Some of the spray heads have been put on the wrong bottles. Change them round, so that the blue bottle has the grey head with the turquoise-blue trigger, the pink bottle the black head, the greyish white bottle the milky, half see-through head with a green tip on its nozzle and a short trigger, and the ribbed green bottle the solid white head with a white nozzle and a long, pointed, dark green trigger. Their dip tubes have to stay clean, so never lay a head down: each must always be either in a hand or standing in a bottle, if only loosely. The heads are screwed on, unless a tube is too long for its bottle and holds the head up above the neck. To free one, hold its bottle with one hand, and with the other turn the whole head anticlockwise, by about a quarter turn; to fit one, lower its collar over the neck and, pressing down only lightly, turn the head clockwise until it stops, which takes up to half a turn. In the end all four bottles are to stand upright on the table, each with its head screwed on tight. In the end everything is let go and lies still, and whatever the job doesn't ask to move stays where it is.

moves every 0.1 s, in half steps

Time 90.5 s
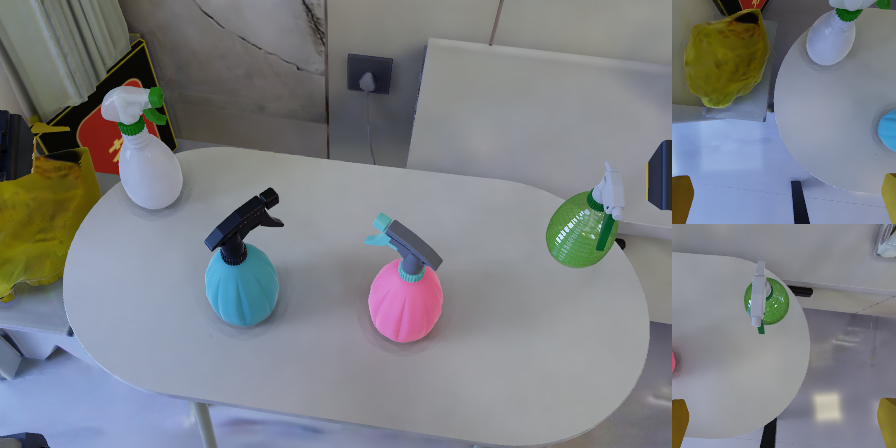C558 R590628343504588547600499493093 L412630357503589545600500495093

R485494515513504491500 L514504499500506500493
R468488528529508484500 L528508498500512502493
R428492529541504483500 L544512499500520502490
R406486525549502484500 L552510502502524504493
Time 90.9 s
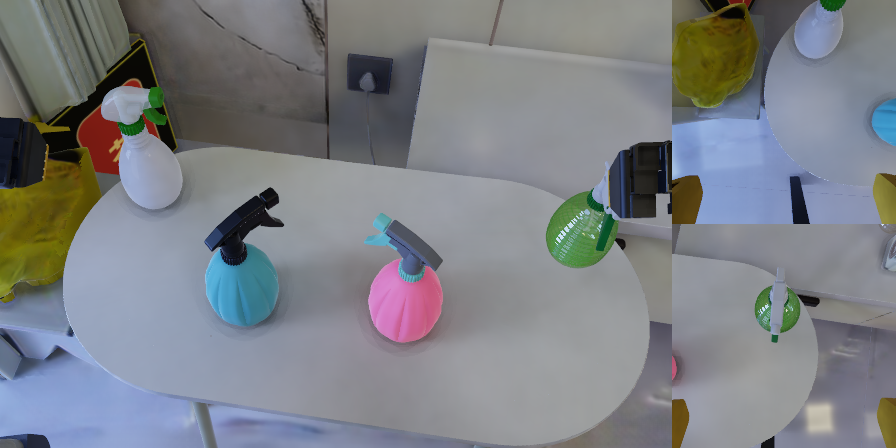C558 R581631345507585553600494497093 L417632357506591542599499488082

R387486520555500490500 L557508506506526504489
R377490521560502494500 L559506508506528506493
R371496520562502499500 L563510511506528506490
R367494518565504505500 L565512515506530506493
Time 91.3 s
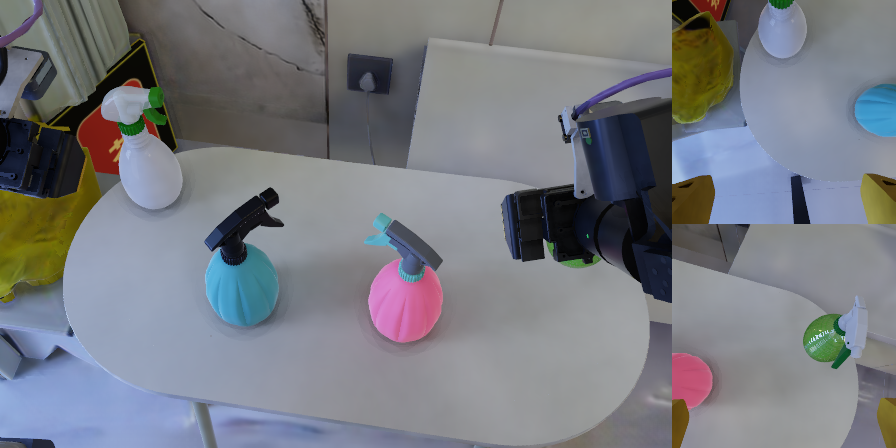C558 R556637344503572569599487510093 L428635358511591540596500473070

R363498514565506509500 L567520517504530504489
R357504513565506511500 L567524517504530504493
R356504505565508515500 L569526515502532504490
R356506501566510519500 L571526513502532506493
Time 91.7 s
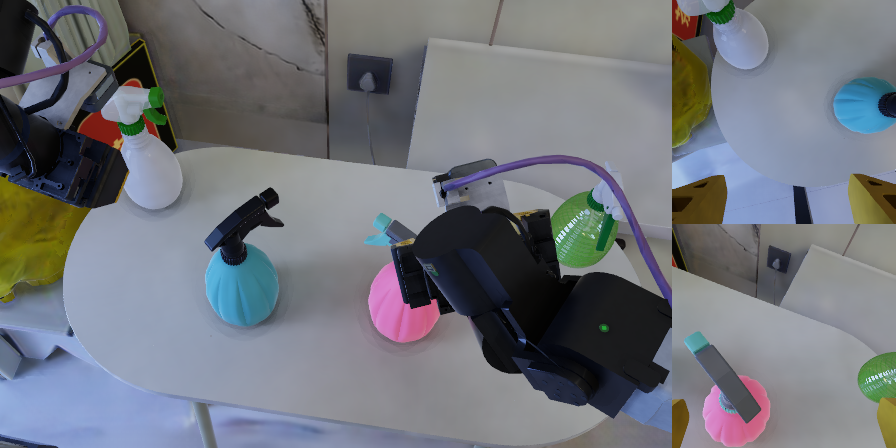C558 R530645341495554584597483517093 L439639358517591537591501458057

R359506492564514525500 L573524511504532506489
R363506486562514529500 L573524509504532504493
R369514488559516534500 L573524507504530504493
R377522489553516534500 L573524507504530504500
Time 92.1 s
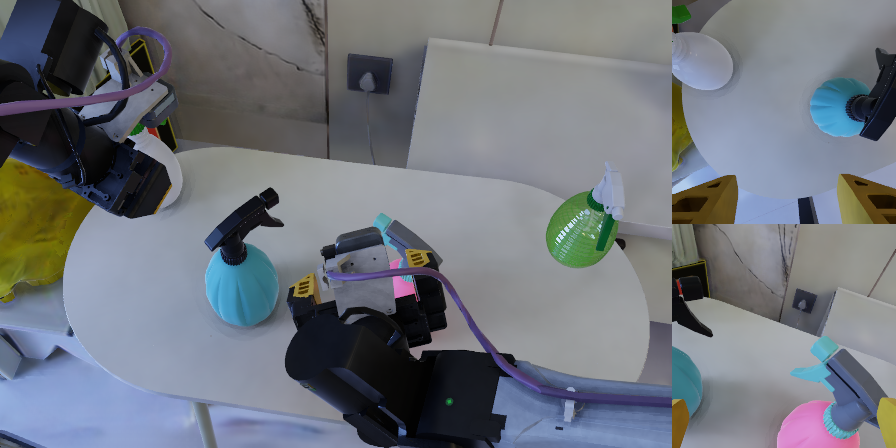C558 R505655337491532594597483515093 L451643358521592534582502443046

R383524497547518541500 L573524507504530504500
R388522500541518543500 L571522507506530504500
R398532504537518545500 L569520507506528502500
R402536503533516546500 L569520505508528501500
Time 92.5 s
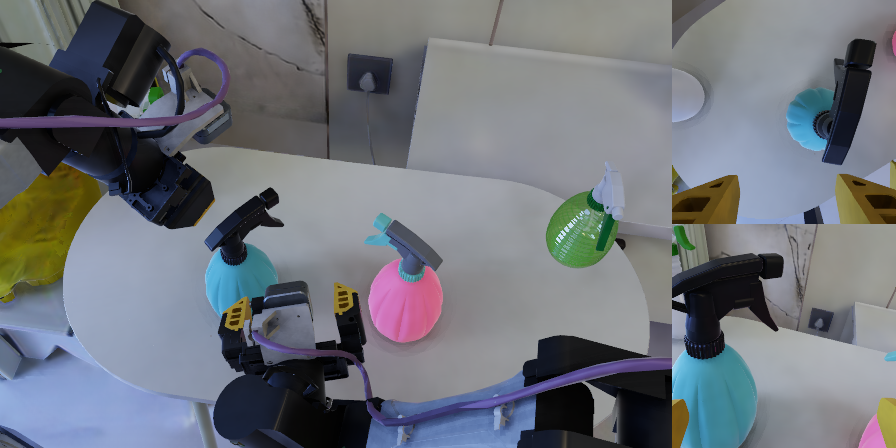C558 R487669337493514599599489509093 L462647358525592531573503431045

R410538507527514544500 L565520505508526501500
R418542506523512540500 L563520505506524502500
R434540509518510531500 L551516506506520502500
R449544510514508521500 L543514507506516502500
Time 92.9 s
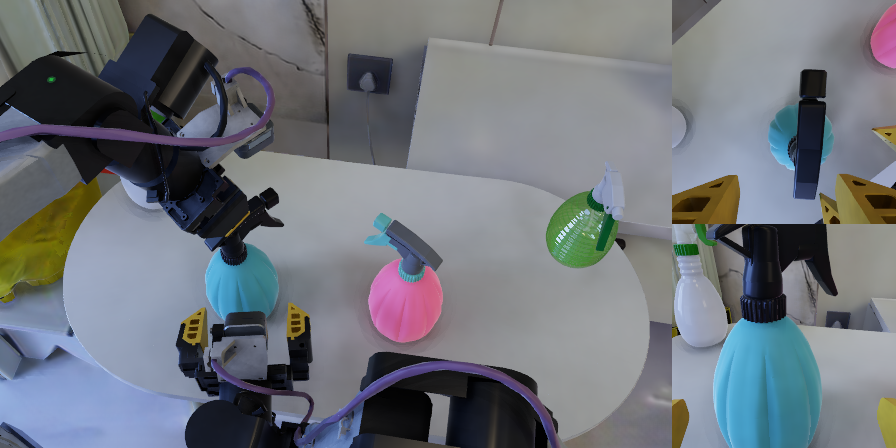C558 R474682339495504600600501504093 L471650357528591529564505424045

R470524504509506511500 L526508504504512502500
R484508501504504506500 L514506503504508502500
R494494498 L506504504
R494494496 L506502504
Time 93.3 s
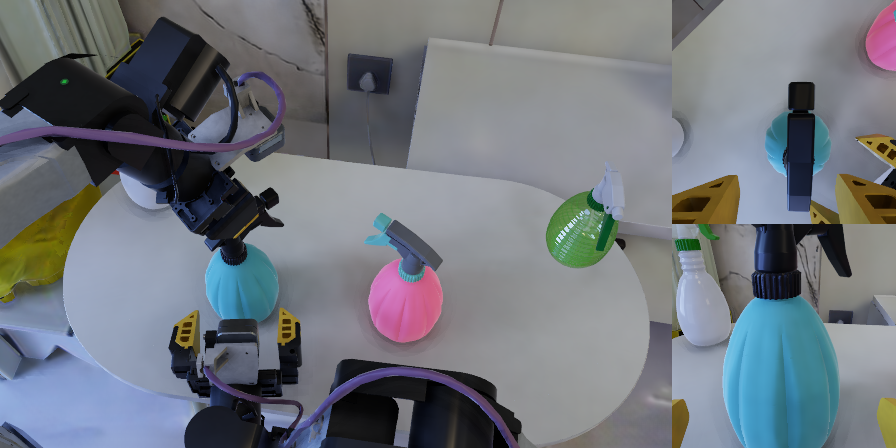C558 R472685340497502600600503503093 L473651357529591529562505422045

R488500497500498498500 L502506494496502502500
R482506497500494496500 L499510486492502503500
R482506497500494496500 L499510486492502503500
R482506497500494496500 L499510486492502503500
R484506497500496496500 L497510486492502505500
R484506497500496496500 L497510486492502505500
R484506497500496496500 L497510486492502505500
R484506497500496496500 L497510486492502503500
R484506497500496494500 L499510488492502503500
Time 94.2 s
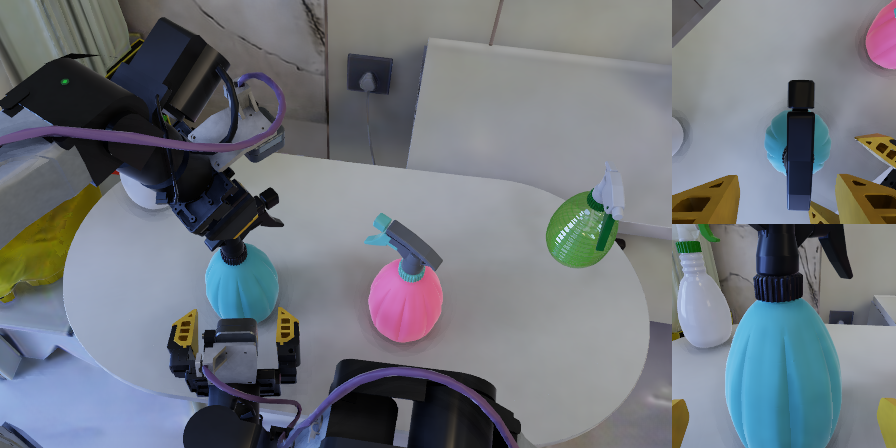C558 R471684340497502600600504503093 L473651357528591529562505422045

R488508497500496494500 L499508488494502502500
R490510497500496494500 L499508490494502502500
R490510495500496494500 L499508490
R490508495500496494500 L499508490494502502500
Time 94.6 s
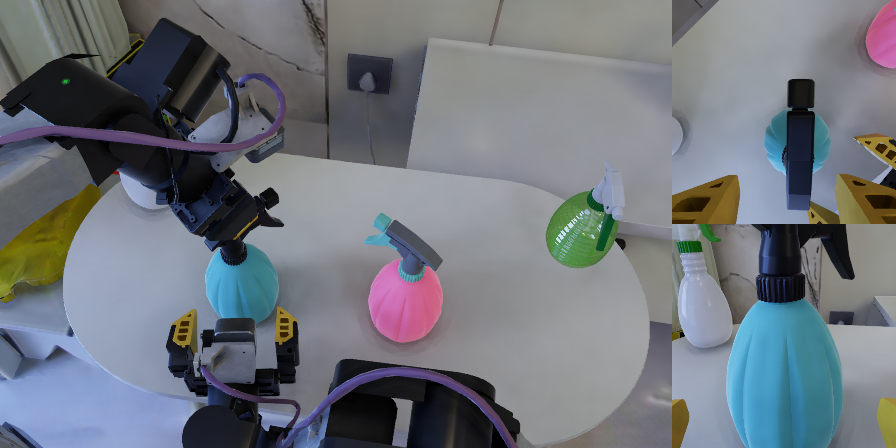C558 R471684340497502600600503503093 L473651357528592529562505422045

R490508497500496496500 L499508490494502502500
R490508497 L499508488
R490508497 L499506490
R490508497 L499506490
R490506497 L499506490
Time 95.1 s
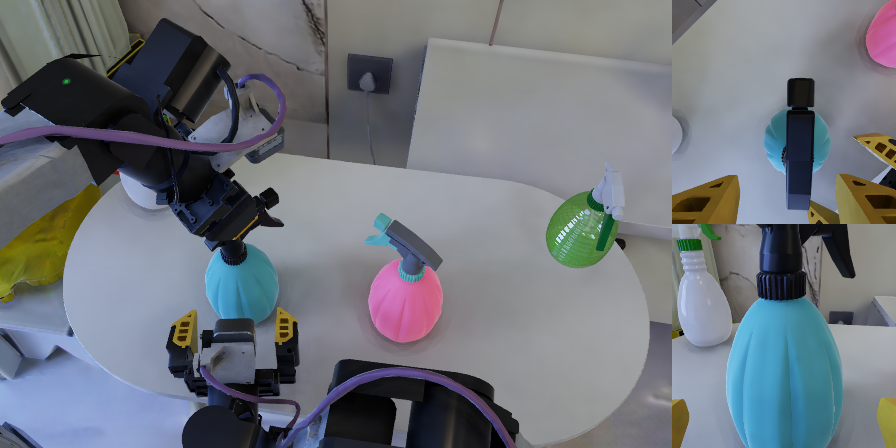C558 R471685340497502600600502503093 L473651357528592528562505422045

R490504495 L499506490
R492502497 L499506490
R492502497 L501504490
R492502497 L501504492
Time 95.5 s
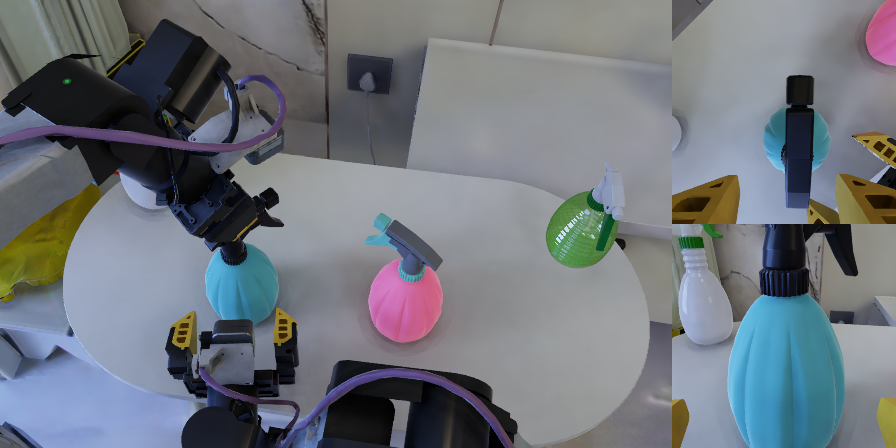C558 R471685340496502600600502504093 L472651357528592528562505422045

R492502497 L501504492
R494502496 L502504494
R494500496 L502504494
R494500498 L502504494
R496502498 L501502492
R496500498 L501502492
R496502498 L502502494
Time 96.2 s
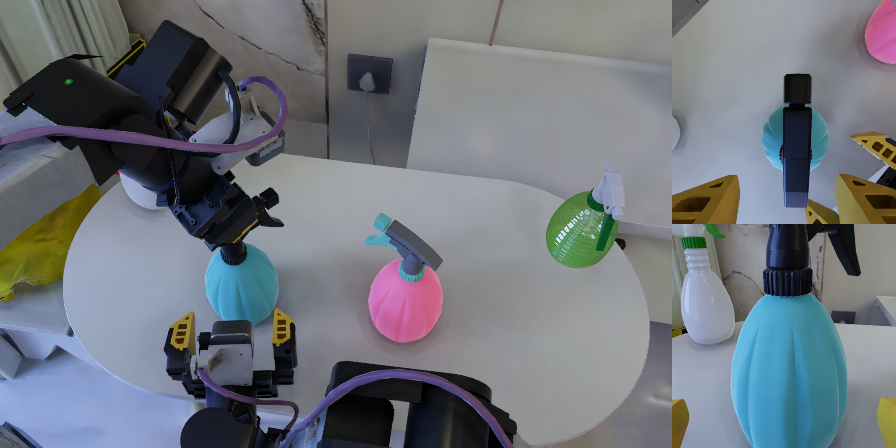C558 R470685340496502600600502504093 L473652356527592527562505422045

R496502498 L500502494
R496502498 L500502496
R492504497500498496500 L501518492494500502500
R486506495500498494500 L503534488488498505500
R495506512500502494500 L505554490483500509500
R506506532500508494500 L508566495481500513500
R513506541500510494500 L506562498481500513500
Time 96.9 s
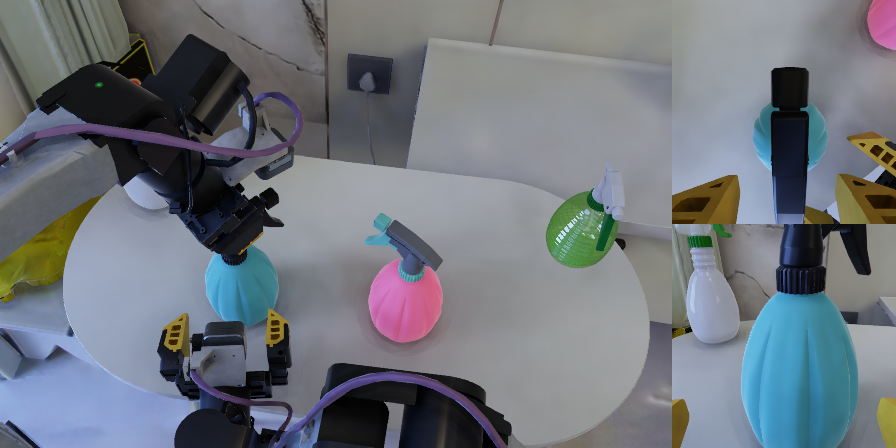C558 R469685340496501600600501504093 L473659356523595520561502421045

R513506543500510494500 L504552498485500511500
R515504545500510494500 L502532496490500507500
R513504541500510494500 L500520496492500505500
R511504539502510496500 L500512494
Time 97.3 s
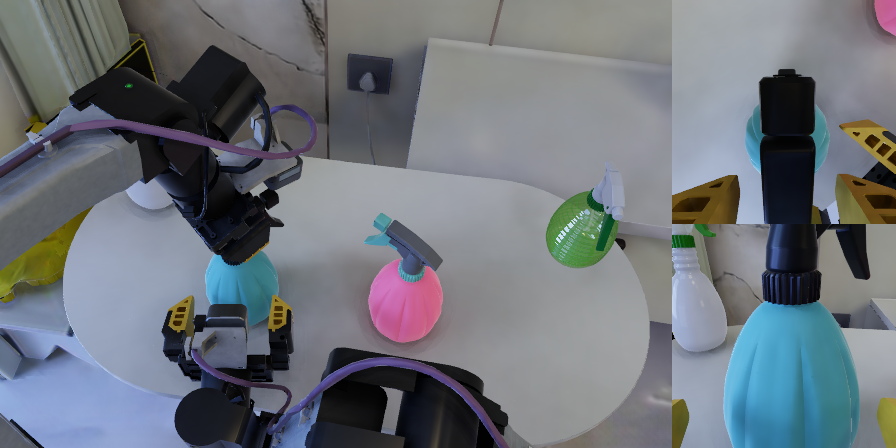C558 R470685345500501600600501500093 L474664356519597515561501420045

R511506539502510496500 L500508494
R513508541500510496500 L498506494498500500460
R513502543500510500500 L498504494498498500460
R513502543502510502500 L498500496498500500476
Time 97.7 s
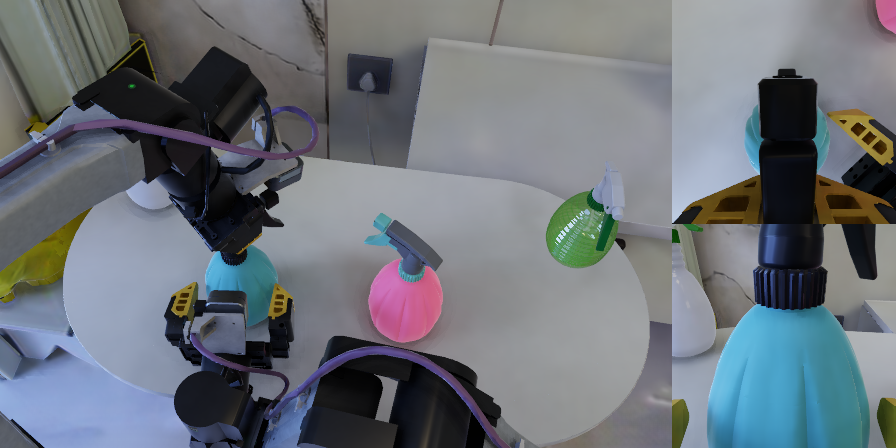C558 R470686350505501600600499495093 L474665356519597515561500420016

R511510543500510500500 L498498496500500500485
R513518539500510498500 L498498496500500500485
R513516535500508500500 L500498496500500500485
R512514531500508500500 L500498496
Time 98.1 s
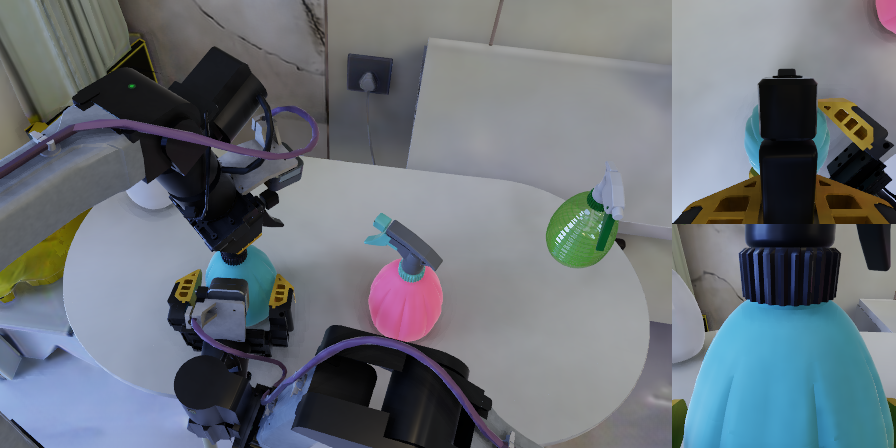C558 R471688355508500600600499492093 L474665356519597515561500420016

R512514525500506500500 L498498496
R509508519 L498498496
R509504515 L500498496
R502498504500500502500 L500498496
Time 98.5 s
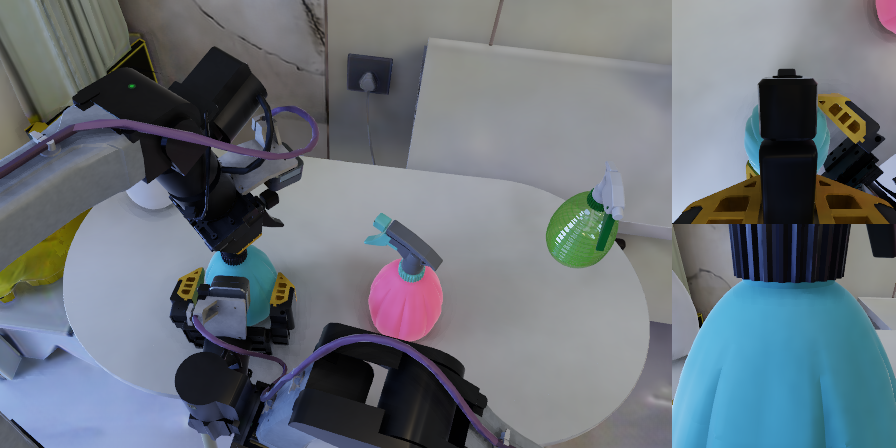C558 R471690356509500600600499491093 L474665356519597515561500420016

R496496496500498504500 L500498496
R496498496 L498498496
L498498496
L498498496
hold
L500498496
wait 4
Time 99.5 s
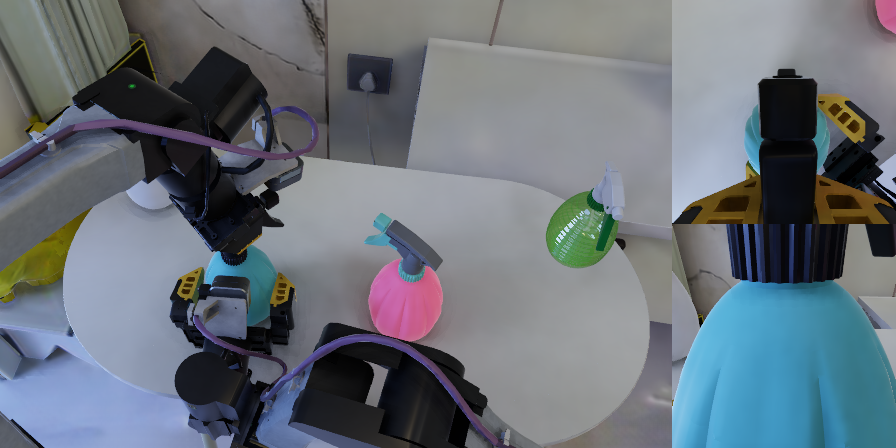C558 R471690356509500600600500491093 L474665356519597515561500420016

hold
hold
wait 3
R500498500500500500479 L500506498498500500490
R498500498500500500479 L500514498496500502490
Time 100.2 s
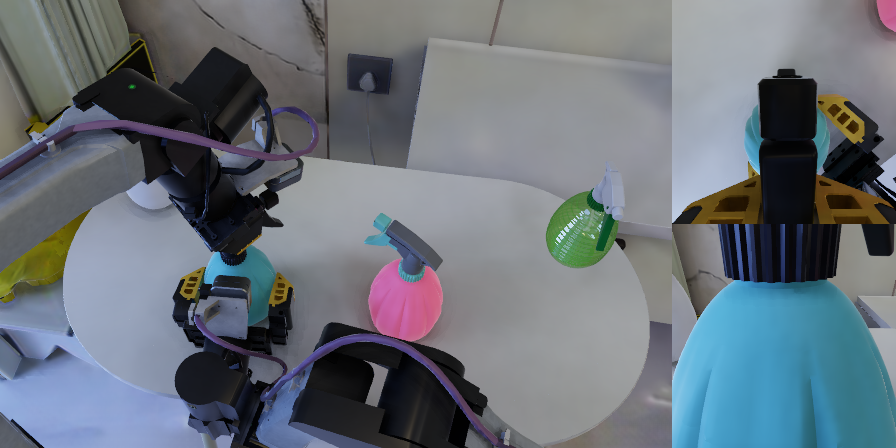C558 R471690356509500600600501491087 L474665356519597515561501420016

R498500498500498500485 L500514500
R498498500500500500486 L500514500496496502490
R498498500500500500486 L498510500498478502490
R498498500500500500486 L496506500500460502490
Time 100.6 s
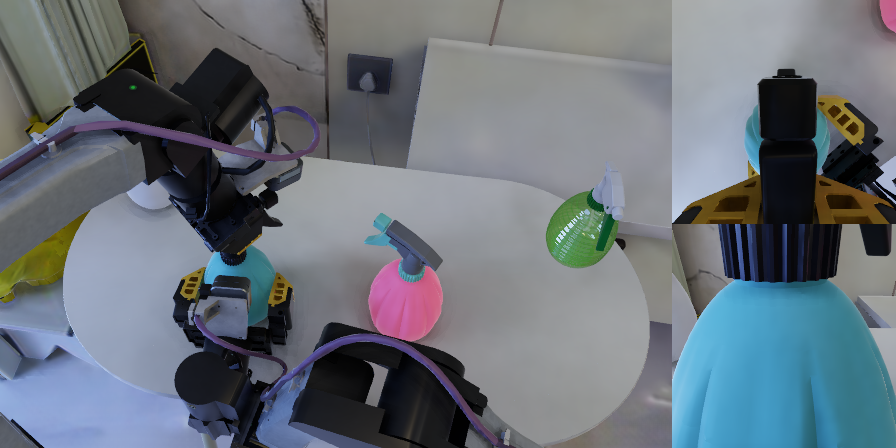C558 R471690356509501600600501491087 L474665356517597516564502423016

L493504509502436502490
L491504517502418502490
L487504515500408500490
L485504513498404500490
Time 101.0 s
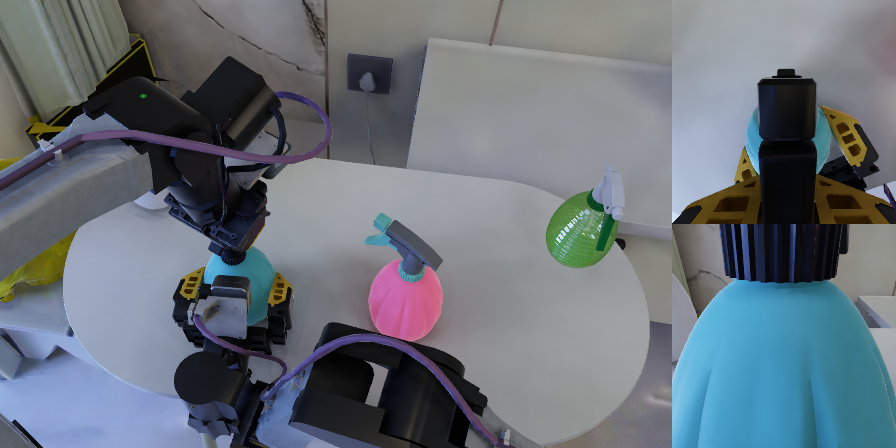C558 R471690356509501600600501491087 L473664357510597523587503450016

L483504509498404500490
L482504505498404502490
L482504503498406502490
L482502501498408502490
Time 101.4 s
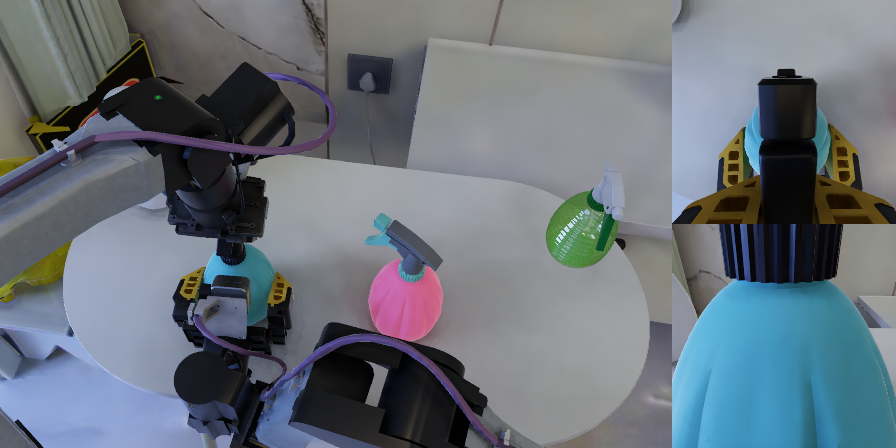C558 R471690356509501600600501491087 L471664357500596526600502492016

L484502501496424502490
L488502499496440504490
L492502499496464504490
L494502500496482506490
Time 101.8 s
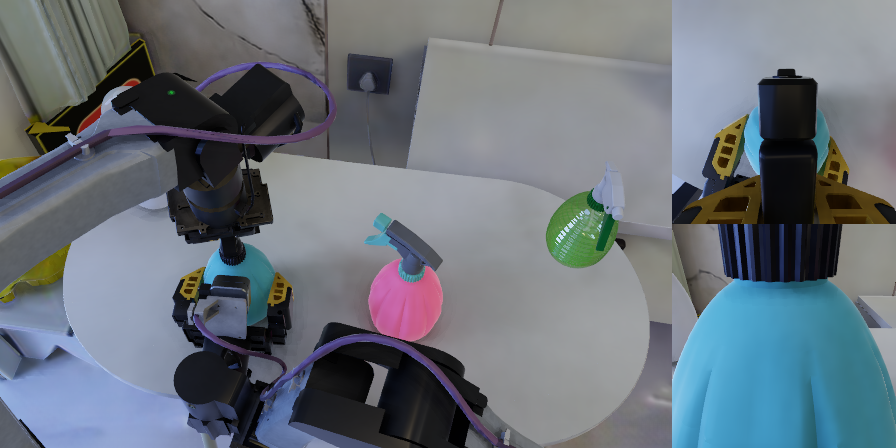C558 R471690356509501600600501491087 L470664357494596526598501519016

L494502500494492506529
L496502500494496506529
R500500498500500500514 L496502500494498506523
R500500498500500500507 L498502506496498506500
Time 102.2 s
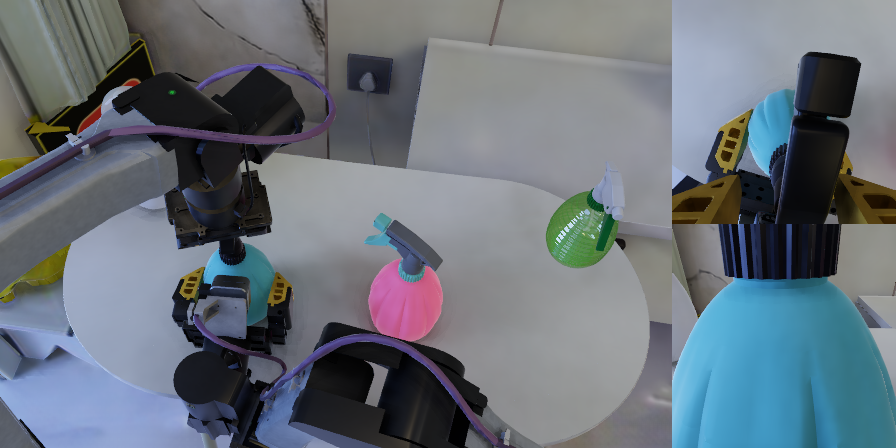C558 R471690356509501600600500491089 L469664356493597524598502521043

R499490484500496500505 L500482506502500500500
R498480470500492502500 L500462504510500495500
R498474450500488504500 L502440500515504489500
R501466436500486506500 L502418498521506484500
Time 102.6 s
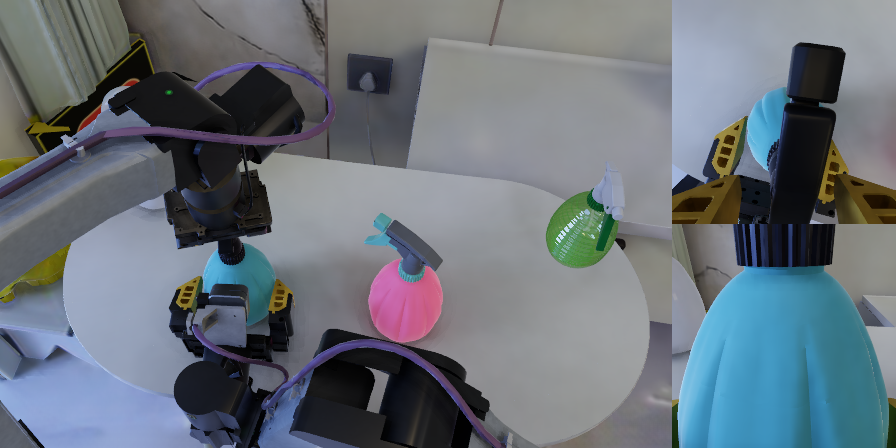C558 R470690352505501600600499495092 L469662355495596527598500520043

R501464426499484508500 L502408498523508482500
R500468422499484510500 L504410500523510482500
R499478426498482506500 L518430501517526483500
R497486432498482504500 L532444502511542483500
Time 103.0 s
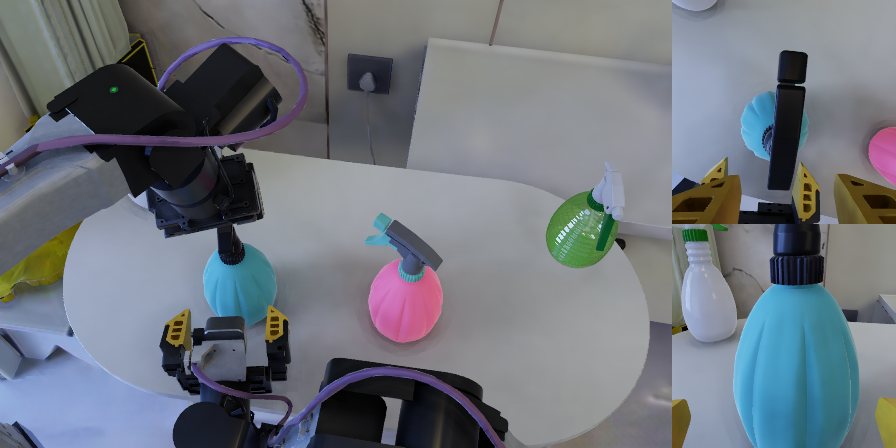C558 R468687340495502600600501505092 L470651354505594535599490513043

R506472447499472490500 L551458508507558479500
R513450459500462478500 L565464513504568476500
R541420481504456470500 L578464522508574473500
R558400498507454465500 L582462530514578473500
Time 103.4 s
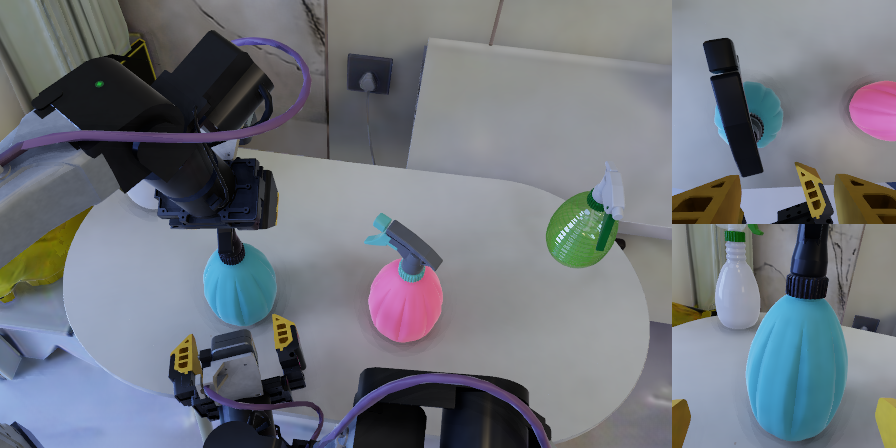C558 R472681334476505597597490524092 L477649352522594528597482484043

R574398501511450461500 L585464534520582474500
R580400502515448459500 L587472534522584474500
R582408494521444460500 L585476534522586474500
R577414486527440464500 L583472532524586474500
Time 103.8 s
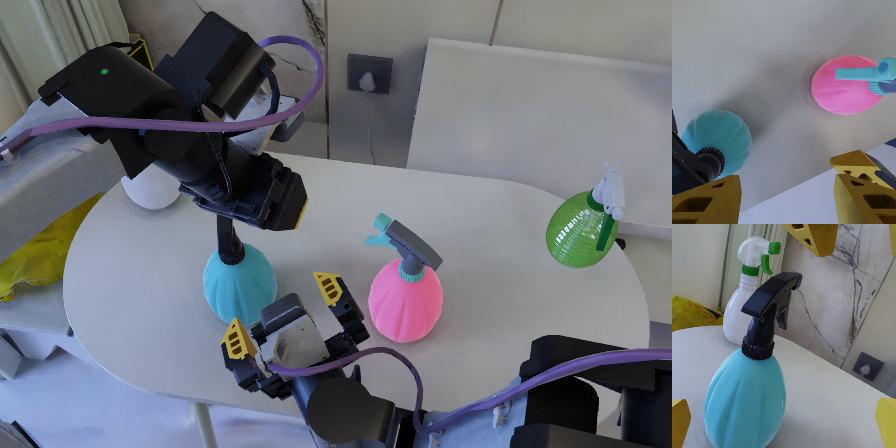C558 R487664335455505589585474545092 L486648353539590519582475448043

R579428486530440470500 L580472530526586472500
R581436484532440476500 L578472524528586470500
R581454486529440486500 L576476522530586468500
R581472484525440492500 L576476522530586466500
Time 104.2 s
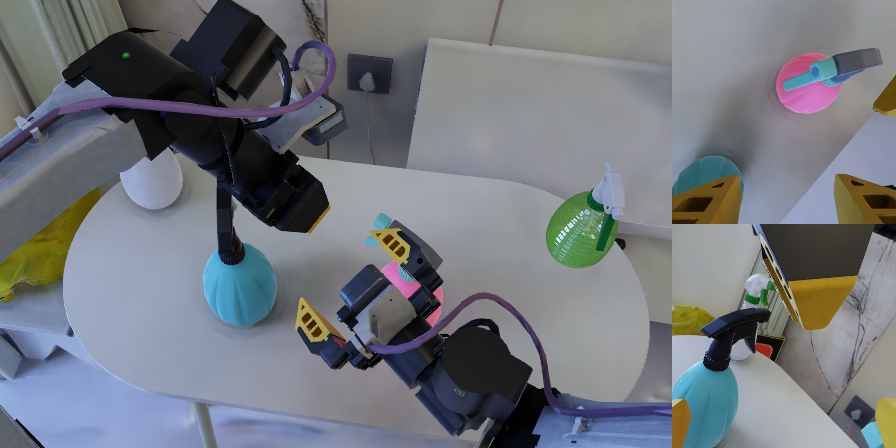C558 R504652338436498577571462559092 L495647353553585506553473420043

R581494484518442499500 L576476522531584464500
R579502478510442503500 L574476521533582461500
R570516473502444506500 L569480517533580459500
R564522469499444508500 L567480515533580457500
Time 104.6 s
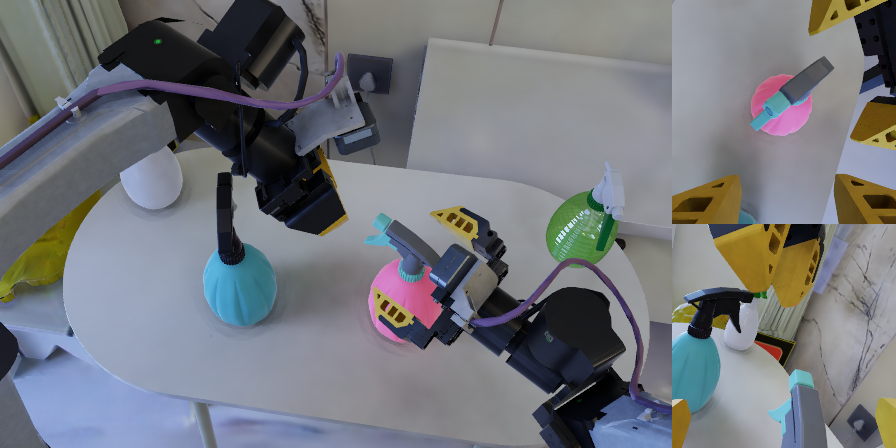C558 R521655342424498565560462570092 L504647352563577492516477404043

R554536466492444507500 L567484513533578455500
R548550466486444505500 L567486505531576454500
R538558467484446505500 L560492498529572454500
R534562471482450505500 L558494492525570454500
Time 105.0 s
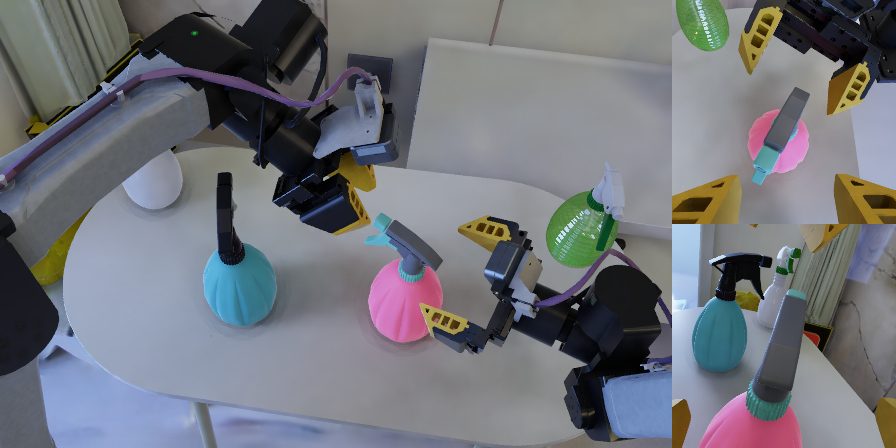C558 R532668343413506549546477586092 L512647352570568478479489403044

R527564482482456507500 L551502490521564456500
R526560494487462509500 L547508486517560459500
R518556503489470509500 L537514481509550465500
R514550505491478509500 L529514482504542472500
